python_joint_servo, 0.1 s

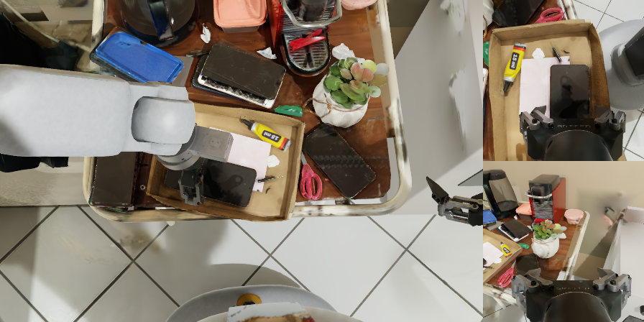R joints -121 73 70 134 19 -31 -37, 298 -339 166, 78 22 -59, 27 -96 0, 102. L joints -26 -60 104 -105 -46 31 25, 349 59 21, -4 -20 -98, -94 33 -3, 89. Camera 88 23 1002, 28 -2 -96, -8 -100 0
right.servo_j([-2.111, 1.266, 1.225, 2.343, 0.332, -0.544, -0.652])
right.gripper.move(0.102)
left.servo_j([-0.458, -1.050, 1.819, -1.824, -0.804, 0.542, 0.444])
left.gripper.move(0.089)

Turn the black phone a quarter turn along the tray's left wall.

left.servo_j([-0.450, -1.055, 1.821, -1.816, -0.801, 0.538, 0.440])
left.gripper.move(0.087)
